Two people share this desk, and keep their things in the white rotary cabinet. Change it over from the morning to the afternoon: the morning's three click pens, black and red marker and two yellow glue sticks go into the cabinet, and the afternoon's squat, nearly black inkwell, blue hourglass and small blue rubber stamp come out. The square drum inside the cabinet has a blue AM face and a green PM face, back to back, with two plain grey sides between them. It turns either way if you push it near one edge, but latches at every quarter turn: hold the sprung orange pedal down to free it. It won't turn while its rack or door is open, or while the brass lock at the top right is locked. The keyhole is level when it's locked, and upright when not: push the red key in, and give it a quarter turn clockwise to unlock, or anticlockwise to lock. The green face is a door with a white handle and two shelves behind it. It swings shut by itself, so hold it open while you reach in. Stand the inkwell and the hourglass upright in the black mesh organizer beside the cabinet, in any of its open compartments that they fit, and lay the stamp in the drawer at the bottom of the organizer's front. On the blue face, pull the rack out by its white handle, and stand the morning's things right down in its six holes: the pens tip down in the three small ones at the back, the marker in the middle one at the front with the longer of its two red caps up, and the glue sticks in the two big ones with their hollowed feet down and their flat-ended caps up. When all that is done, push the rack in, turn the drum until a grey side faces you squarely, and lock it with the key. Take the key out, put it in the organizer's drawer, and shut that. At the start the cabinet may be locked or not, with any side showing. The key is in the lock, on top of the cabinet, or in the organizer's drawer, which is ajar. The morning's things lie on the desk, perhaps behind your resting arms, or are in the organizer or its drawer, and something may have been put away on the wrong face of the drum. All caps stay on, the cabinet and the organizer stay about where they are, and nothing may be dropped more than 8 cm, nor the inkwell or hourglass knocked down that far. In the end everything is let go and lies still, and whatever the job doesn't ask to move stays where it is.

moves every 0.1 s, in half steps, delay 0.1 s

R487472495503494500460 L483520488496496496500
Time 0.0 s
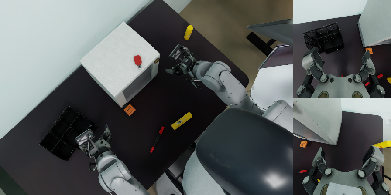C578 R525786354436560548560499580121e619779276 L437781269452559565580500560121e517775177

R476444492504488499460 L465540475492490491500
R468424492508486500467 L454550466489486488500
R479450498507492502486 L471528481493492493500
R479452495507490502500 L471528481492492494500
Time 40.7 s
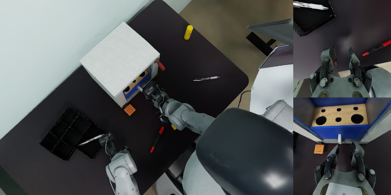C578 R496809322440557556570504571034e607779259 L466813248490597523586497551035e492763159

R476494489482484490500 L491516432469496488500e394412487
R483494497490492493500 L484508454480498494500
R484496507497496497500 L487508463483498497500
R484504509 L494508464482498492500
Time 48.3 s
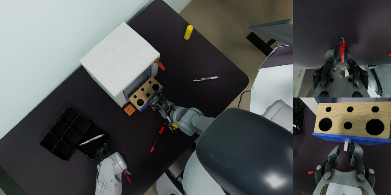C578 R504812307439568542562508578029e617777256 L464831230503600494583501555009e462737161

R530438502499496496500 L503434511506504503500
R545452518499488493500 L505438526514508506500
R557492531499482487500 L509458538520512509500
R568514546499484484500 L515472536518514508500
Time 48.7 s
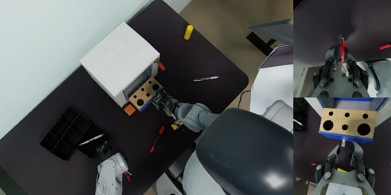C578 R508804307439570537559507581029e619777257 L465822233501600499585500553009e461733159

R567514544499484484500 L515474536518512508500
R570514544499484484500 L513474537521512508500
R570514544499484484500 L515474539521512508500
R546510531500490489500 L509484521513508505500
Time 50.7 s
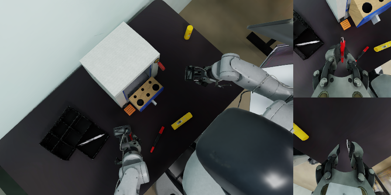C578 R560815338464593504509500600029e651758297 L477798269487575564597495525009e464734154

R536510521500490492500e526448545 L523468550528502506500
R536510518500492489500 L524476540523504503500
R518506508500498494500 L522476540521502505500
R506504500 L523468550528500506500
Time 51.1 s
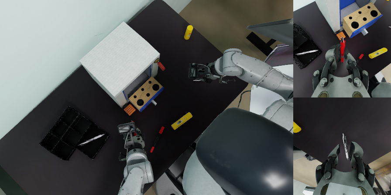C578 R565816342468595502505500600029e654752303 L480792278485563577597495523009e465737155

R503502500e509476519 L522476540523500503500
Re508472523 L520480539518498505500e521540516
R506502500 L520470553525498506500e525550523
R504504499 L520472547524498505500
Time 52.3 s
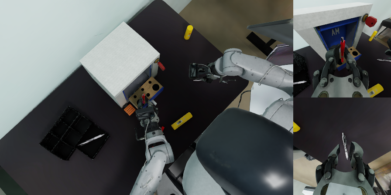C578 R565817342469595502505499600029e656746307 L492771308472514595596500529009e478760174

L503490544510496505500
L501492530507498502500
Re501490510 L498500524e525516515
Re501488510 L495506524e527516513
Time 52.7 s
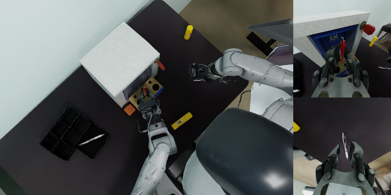C578 R565817342469595502505499600029e656746307 L493769315470507595595500531009e483765181

L491510520
L493508515
L494506514
L495502515
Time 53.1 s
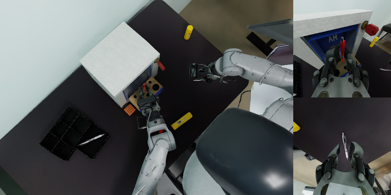C578 R566817342469595502505499600029e656745308 L492771318469508595595500531009e486767183

L495502515
L495502515
L494502511e514508506
L497500506e513506502
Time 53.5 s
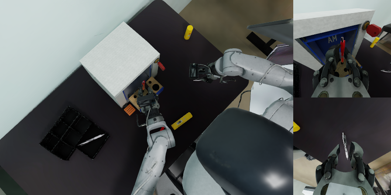C578 R566817342469595502505499600029e656745308 L491771321469507595595500531009e486767185

hold
hold
hold
R503528500499500499512 L499516501501498499500
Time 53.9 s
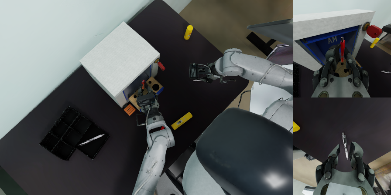C578 R566817342469595502505499600029e656745308 L491771322469507595595500531009e488768185

R506554500499500499512 L497530503503498497500
R504558499499500499508 L499538501
R501546499 L497534500
R499534499 L500534500
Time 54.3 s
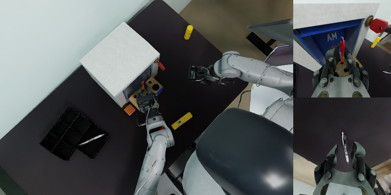C578 R567826342470595502505500600040e655747307 L490776322469506595595499532009e490769185

R497524500 L500536500
R497518500 L500532500
R496510501 L500520500
R497504500 L500514500
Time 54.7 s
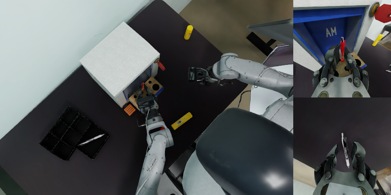C578 R567831342470595502505500600041e654749307 L490782322468506595595499532009e491770185

L501514501
L500518500
L500516500
L500516500
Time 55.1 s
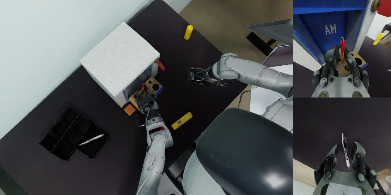C578 R567831342470595501505500600041e654750306 L490785322469506595595499532009e492770185

L500514500
L500512500
L500506500
hold
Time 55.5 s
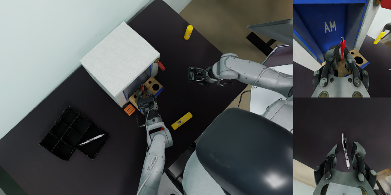C578 R567831342470595501505500600041e653750306 L490788322469506595595499532009e493770185

hold
hold
R500500500500500500494 L501502501500500500516
R500500500500500500494 L500502500500500500516
R500500500500500500488 L500500500500500500511
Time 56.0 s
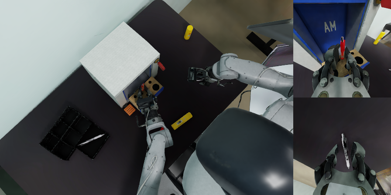C578 R567831342470595501505500600038e653750306 L490788322468506595595499532017e493770185

R500500500500500500488
R500500500500500500488
R500500500500500500488
R500500500500500500488
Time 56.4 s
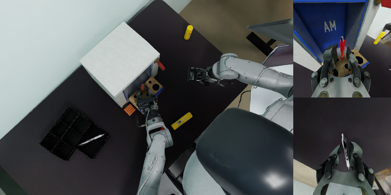C578 R567831342470595501505500600022e653750306 L490788322468507595595499532023e493770185

R500500500500500500489
R500500500500500500491
R500500500500500500493
R500500500500500500494
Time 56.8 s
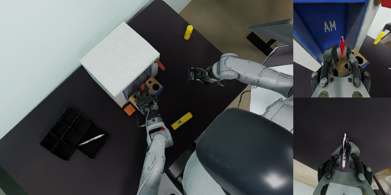C578 R567831342470595501505500600010e653750306 L490788322468507595595499532023e493770185

R500500500500500500495
R500500500500500500495
R483474497500500503504 L509492475
R466450491501502504500 L517486451
R463448493503500506500 L520492451
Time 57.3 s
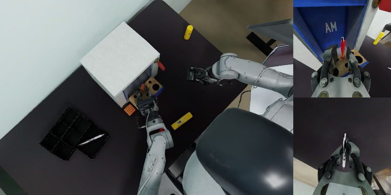C578 R565828341469595501505500600010e653750306 L491786319468506595595498532023e493770183

R462452492507502516500 L520502454489504500500
R459450489509508524500 L520508451482506501500
R458452479510508531500 L518512455474510502500
R460456478510508534500 L517522462469514502500
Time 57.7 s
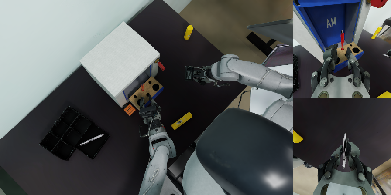C578 R556818340456590508509495599010e655750304 L494787310471516594596501529023e489767174

R462458478508508534500 L514518468469516505500
R461456479508510534500 L515520466467514506500
R461456479509510536500 L515520466466514505500
R460456478509510536500 L515520466467516503500
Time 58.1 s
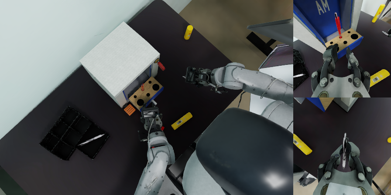C578 R548809337438577517516491598010e659750296 L497792303478535591598509520023e482763171

R462458478508510534500 L511518468467514503500e477484499
R460458478509510536500 L512522466467514503500e483488505
R460458478509510536500 L509518469469514505500
R460458478508508534500 L508520468467514503500
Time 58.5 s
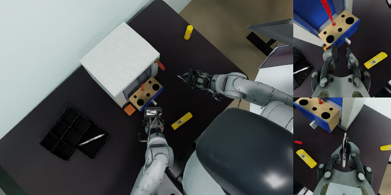C578 R538798334420553529526488596010e660754284 L501798295488560579599514505023e476759172

R458456479508508534500 L512520469467514503500
R458458479509510536500e477530447 L512520469467514503500
R460458481507510537500e472532450 L514520471467514503500
R458458482506510536500 L514520471467514503500
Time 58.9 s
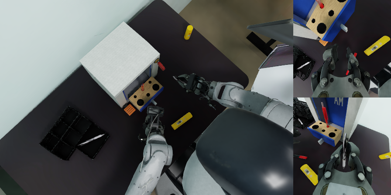C578 R529789331412529537535488593010e657759275 L503803287494578563598516491023e473757177

R458456485509510536500 L514522471467514503500
R457456483509510536500 L512522469467514503500
R457458483509510536500 L512522469467514503500
R455456485509510536500 L512522469466514505500
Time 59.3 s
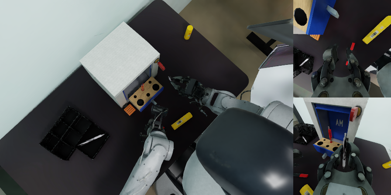C578 R522780328410505544543491590010e651764269 L505807281497589545597514479023e471756183

R457456486509510536500 L512524469466514505500e481480556
R455456487509508536500 L514524471467514503500e479474559
R473478492504504518500 L502514484482508504500
R470488501502504514500 L505514485482508504500
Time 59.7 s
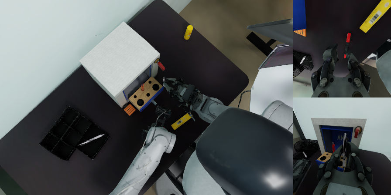C578 R513770325415478549550497586010e638771264 L508813273498598521594509466023e468752194

R466486508504506516500 L508518473474510502500e476460553
R469488505503504511500 L505514482480510502500e476458550
R474496508 L496508490486508505500
R480504511 L502508490487504504500
